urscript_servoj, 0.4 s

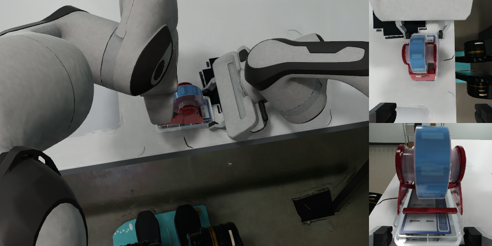R joints -38 70 49 -101 10 150 -64, 633 -83 18, 3 77 -63, 100 -3 0, 77. L joints 3 33 -25 -105 19 134 105, 611 37 160, 1 0 -100, -100 3 -1, 77. Camera 122 71 905, 48 -9 -87, -18 -98 0
servoj([-0.6602, 1.2193, 0.8505, -1.7615, 0.1703, 2.6207, -1.1168]) # right
rq_move(4) # right
servoj([0.0586, 0.5774, -0.4386, -1.8285, 0.3340, 2.3359, 1.8358]) # left
rq_move(3) # left

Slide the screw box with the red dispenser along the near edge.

rq_move(0) # right
servoj([0.0710, 0.5430, -0.4431, -1.8768, 0.3151, 2.3451, 1.8414]) # left
rq_move(0) # left
